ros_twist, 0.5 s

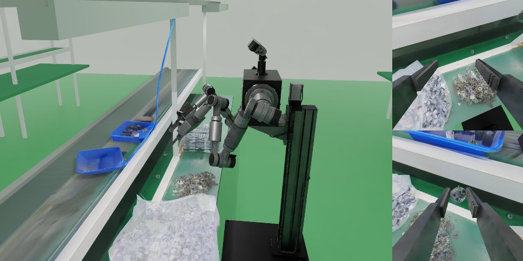R 481 -58 305, 69 29 -66, 38 -92 0, 25. L 412 146 315, 60 -21 -77, -33 -94 0, 60. Camera 84 1767 973, 13 -93 -34, -99 -14 0

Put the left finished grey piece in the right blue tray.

right_twist: {linear: {x: 0.185, y: 0.093, z: 0.107}, angular: {x: -0.01, y: -0.03, z: 0.05}}
right_gripper: {position: 0.014}
left_twist: {linear: {x: -0.014, y: 0.043, z: -0.019}, angular: {x: 0.02, y: 0.03, z: -0.07}}
left_gripper: {position: 0.060}
